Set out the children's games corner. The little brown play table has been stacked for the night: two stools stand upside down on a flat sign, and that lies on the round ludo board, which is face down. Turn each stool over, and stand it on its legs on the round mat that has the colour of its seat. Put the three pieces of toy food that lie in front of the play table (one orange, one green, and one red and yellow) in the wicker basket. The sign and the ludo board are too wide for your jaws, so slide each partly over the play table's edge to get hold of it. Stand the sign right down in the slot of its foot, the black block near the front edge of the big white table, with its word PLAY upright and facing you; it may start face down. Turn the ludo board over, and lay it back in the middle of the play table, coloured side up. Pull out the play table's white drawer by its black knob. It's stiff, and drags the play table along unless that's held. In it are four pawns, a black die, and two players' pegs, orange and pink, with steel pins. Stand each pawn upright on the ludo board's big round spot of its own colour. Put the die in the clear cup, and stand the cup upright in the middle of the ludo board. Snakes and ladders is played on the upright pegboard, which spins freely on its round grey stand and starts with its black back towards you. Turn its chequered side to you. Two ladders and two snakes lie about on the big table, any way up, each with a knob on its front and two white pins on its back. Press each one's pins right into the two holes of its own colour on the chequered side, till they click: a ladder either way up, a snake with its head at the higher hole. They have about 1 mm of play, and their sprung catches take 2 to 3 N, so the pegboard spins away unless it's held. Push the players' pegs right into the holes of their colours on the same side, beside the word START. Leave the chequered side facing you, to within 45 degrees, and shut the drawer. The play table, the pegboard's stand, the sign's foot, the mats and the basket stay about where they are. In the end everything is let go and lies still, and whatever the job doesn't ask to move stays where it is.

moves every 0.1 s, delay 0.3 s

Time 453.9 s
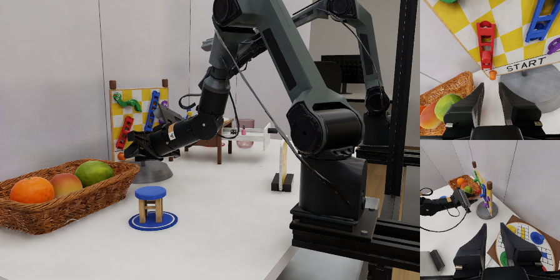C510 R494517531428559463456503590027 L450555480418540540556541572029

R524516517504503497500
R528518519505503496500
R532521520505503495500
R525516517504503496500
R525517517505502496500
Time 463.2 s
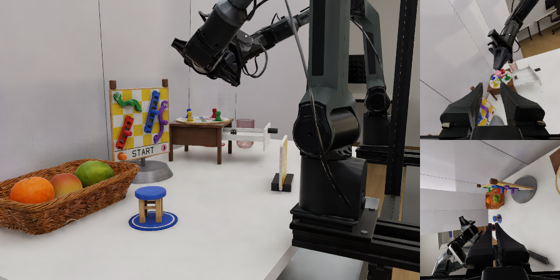C510 R499504514431540440519590538006 L496499491499509600586550496035

R490497496492505498495
R490497496492505498495
R490498497492505498495
R491498497493505498495
R491498497493504498495
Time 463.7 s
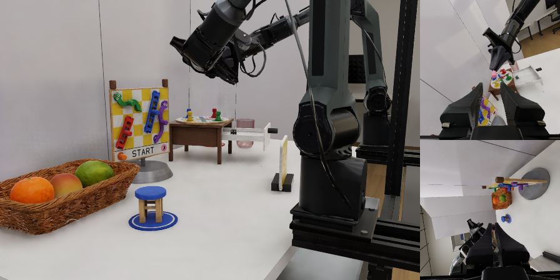C510 R496500510429534439523594525006 L495499491499509600586551497035

R491499497493504498495
R492500499495504498495
R493503501497503499495
R494504503498502499495
R495504503
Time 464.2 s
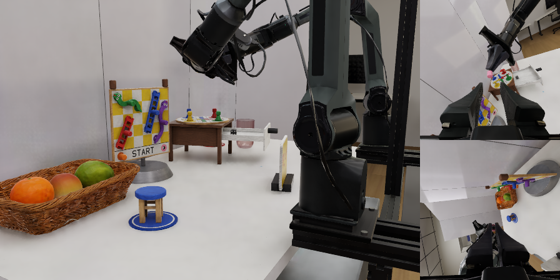C510 R495497507427530438525595516006 L495499491499509600586551497035

R495504503
R496504503
R497504502
R498502502
R498502502
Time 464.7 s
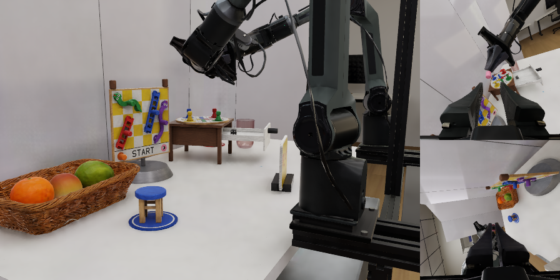C510 R494497507427529439526595514006 L495499491499509600586551497035

R499501502
hold
hold
hold
L497500509500499500500
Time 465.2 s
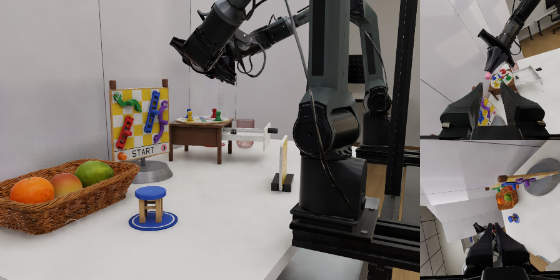C510 R493498507426529439527595513006 L495499491499509600586551497035

L495499516
L493499518
L495500518499498500500
L496501516
L498501514
L498501512
L499501508
